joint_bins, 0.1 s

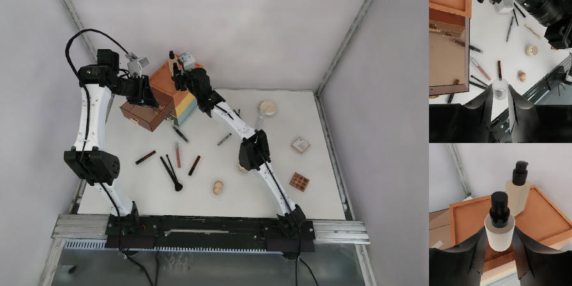R joints 39 152 150 0 -1 0, 579 159 263, 77 64 -3, 64 -77 0, 37. L joints 2 104 122 -79 39 7, 372 216 320, 40 -62 -67, -39 -78 49, 21. Camera -196 -7 989, 52 0 -86, 2 -100 1

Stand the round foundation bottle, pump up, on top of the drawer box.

128 128 128 129 128 128 0 129 130 130 130 124 133 0
